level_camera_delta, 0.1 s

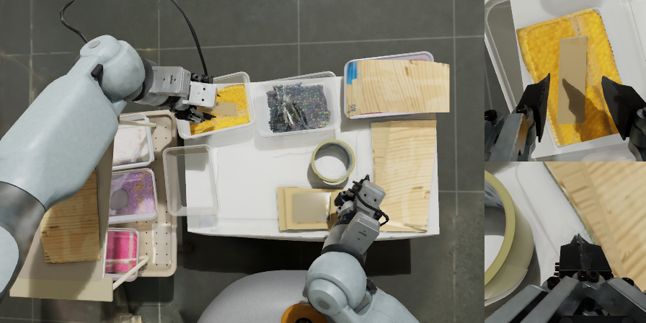R 140 902 -23, 29 77 57, 89 0 -46, 0. L -188 861 133, 34 94 -5, -13 0 -99, 45. Camera 910, -15 99 1, 99 15 0

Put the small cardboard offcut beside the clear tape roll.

R500500500500500500500 L499505501500500500499
